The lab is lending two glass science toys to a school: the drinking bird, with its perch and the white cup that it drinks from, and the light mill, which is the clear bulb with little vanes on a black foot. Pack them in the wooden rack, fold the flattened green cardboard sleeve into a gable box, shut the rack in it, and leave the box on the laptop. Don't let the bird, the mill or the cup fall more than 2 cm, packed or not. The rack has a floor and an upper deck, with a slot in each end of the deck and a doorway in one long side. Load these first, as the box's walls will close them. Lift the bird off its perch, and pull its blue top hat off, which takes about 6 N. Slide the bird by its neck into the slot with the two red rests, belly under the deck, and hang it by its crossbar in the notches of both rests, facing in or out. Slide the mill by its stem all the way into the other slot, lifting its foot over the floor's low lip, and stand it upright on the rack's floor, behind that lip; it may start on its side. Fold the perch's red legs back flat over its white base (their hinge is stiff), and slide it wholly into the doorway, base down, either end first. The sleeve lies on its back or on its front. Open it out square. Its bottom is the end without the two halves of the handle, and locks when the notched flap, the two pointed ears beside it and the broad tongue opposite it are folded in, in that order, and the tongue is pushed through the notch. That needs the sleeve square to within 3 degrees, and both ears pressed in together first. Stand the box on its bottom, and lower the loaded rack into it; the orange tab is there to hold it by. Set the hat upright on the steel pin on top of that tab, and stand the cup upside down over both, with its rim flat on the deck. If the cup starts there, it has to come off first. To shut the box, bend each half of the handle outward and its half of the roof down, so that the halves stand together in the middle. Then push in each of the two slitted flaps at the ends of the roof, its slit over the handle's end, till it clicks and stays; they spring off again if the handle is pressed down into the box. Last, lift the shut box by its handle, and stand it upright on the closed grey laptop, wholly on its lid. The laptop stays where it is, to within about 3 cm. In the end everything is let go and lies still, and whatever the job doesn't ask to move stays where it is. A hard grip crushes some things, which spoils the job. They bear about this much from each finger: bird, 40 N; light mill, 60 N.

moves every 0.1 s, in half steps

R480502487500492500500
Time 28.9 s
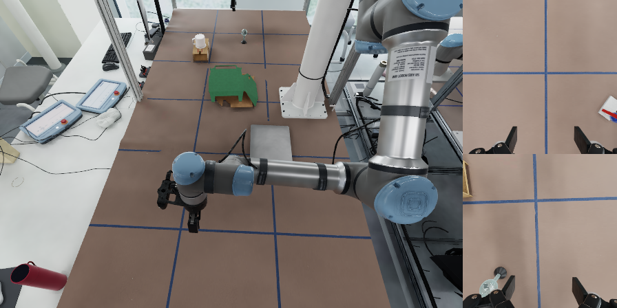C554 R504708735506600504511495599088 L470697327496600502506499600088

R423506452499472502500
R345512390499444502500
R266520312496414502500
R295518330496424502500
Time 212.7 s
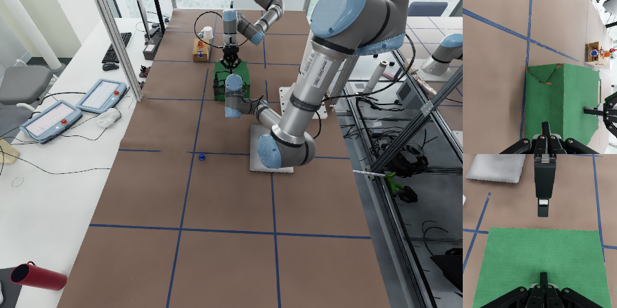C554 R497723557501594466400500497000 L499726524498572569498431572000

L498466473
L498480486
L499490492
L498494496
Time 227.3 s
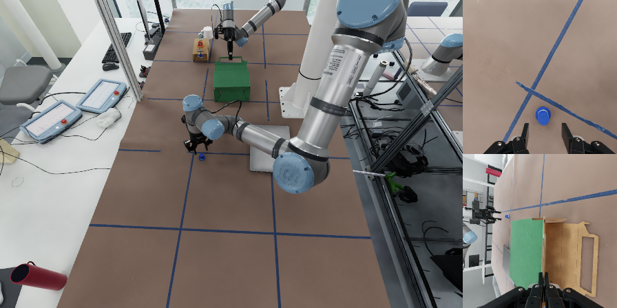C554 R496718589503560420497580560004 L460739425500600500590500543055

hold
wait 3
R502486497507502500496
R504472495516502499497
R508458493523504500496
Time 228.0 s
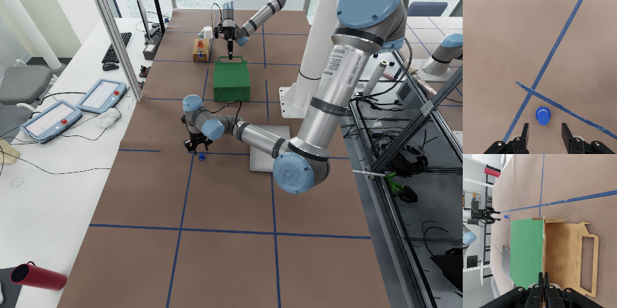C554 R497717589502562421498579562004 L460739425500600500590500543055

R509448492527504501497
R511444488530504500496
R512444487530504500497
R511444486530504500496
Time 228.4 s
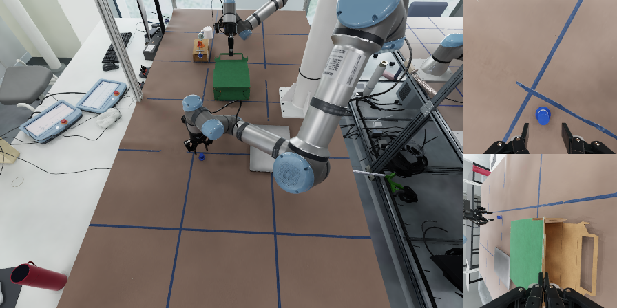C554 R498710588501571429499571571004 L460739425500600500590500543055

R512444484530504500496
R511446483530506500497
R510448480530506500497
R509450479532506501497
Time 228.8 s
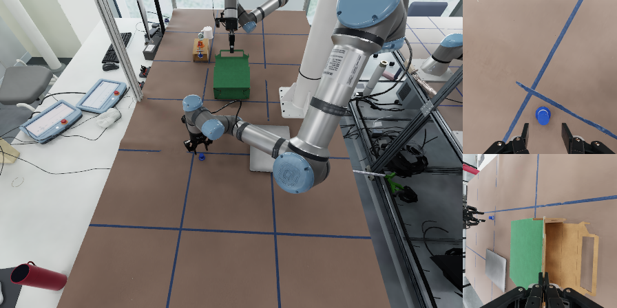C554 R498704585499579438500562579004 L460739425500600500590500543055

R510450477532504501497
R511444466538504499497
R511434456546506499497
R509442452544504498497
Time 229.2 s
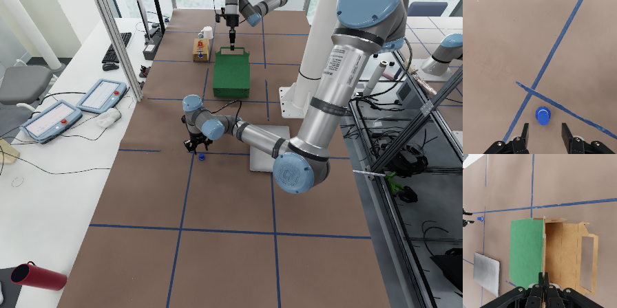C554 R499697582498587451503549587004 L460739425500600500590500543055

R508450453538504499497
R505460456531502499497
R504468458527502498497
R503472457524500498497
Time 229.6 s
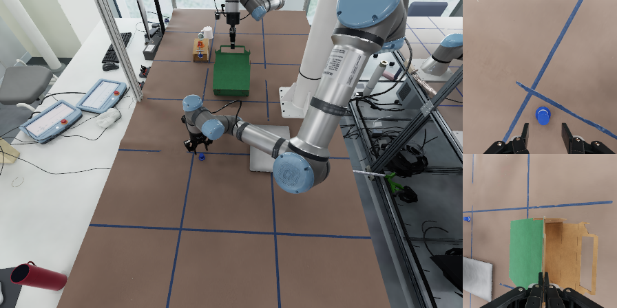C554 R500692576498594465504535593004 L460739425500600500590500543055

R503476460521500499497
R501480458520500500497
R501482458520500500497
R501482456520500500497
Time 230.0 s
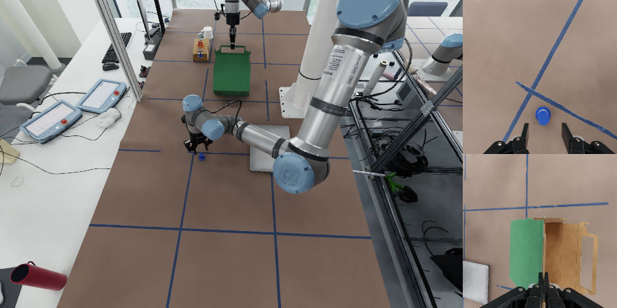C554 R500689572498596473505527596004 L460739425500600500590500543055

R499482454520500500497
R501482453520498500497
R501484453521498499497
R501488463516498499497
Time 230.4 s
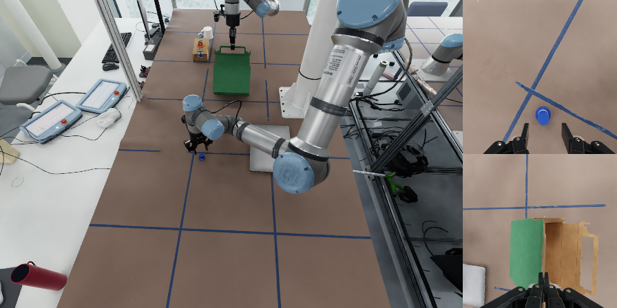C554 R499687566498598481505519598004 L460739425500600500590500543055

R501490463516500499497
R499490462516500499497
R499490459518500499497
R499490454518500499497
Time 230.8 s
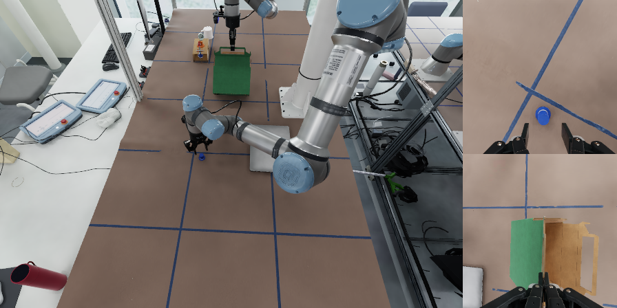C554 R499686562499599488505512599004 L460739425500600500590500543055

R499490452520500497497
R499490452521500499497
R501494463516500499497
R499494462516498499497
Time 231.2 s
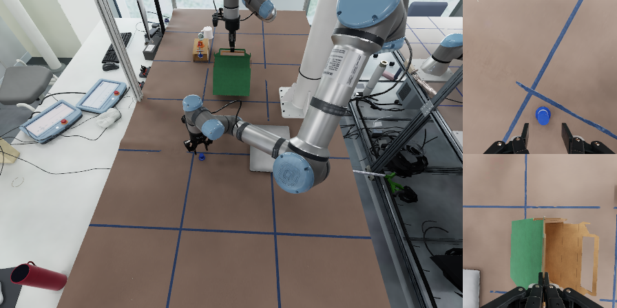C554 R499685557499600496505504600004 L460739425500600500590500543055

R500496460516498499497
R500496457518498499497
R501496453518500499497
R499496452520500500497
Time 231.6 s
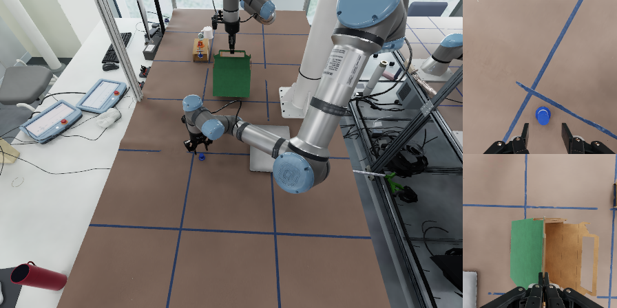C554 R499684552500600503505497600004 L460739425500600500590500543055

R500496450520500500497
R500498460516500499497
R500498460516500499497
R500500460516500499497
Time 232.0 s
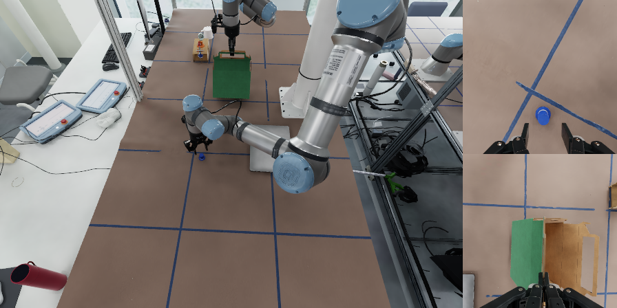C554 R499684547500599510505490599004 L460739425500600500590500543055

R500500457518500499497
R501502453518500499497
R499502452520500497497
R500502450520500497497
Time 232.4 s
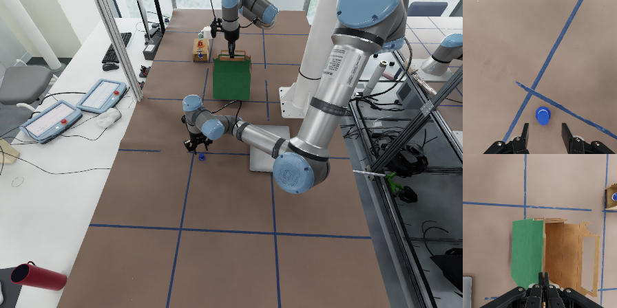C554 R498684542500598518505482598004 L460739425500600500590500543055

R500502460516498499497
R500502460516498499497
R500504460516498499497
R500506457518500499497
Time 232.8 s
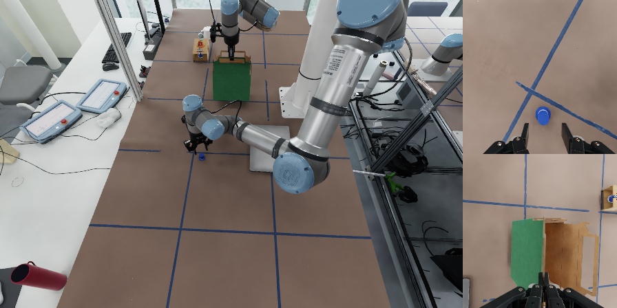C554 R498685538501597524505476597004 L460739425500600500590500543055

R501506453518500499497
R499508452520500500497
R500508450520500500497
R500506460516500499497
